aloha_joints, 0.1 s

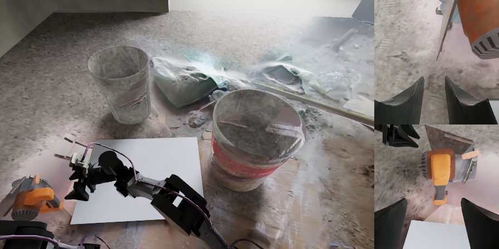R joints 59 129 89 39 -45 5, 203 349 164, -25 97 -2, 96 24 -11, 73. L joints 98 93 61 -36 56 98, 71 595 113, 79 32 -52, 5 -88 -47, 28. Camera -45 -58 849, 63 0 -77, 4 -100 3
[1.716, 1.630, 1.059, -0.626, 0.981, 1.708, 0.32, 1.033, 2.251, 1.545, 0.675, -0.788, 0.089, 0.83]

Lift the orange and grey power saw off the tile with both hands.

done
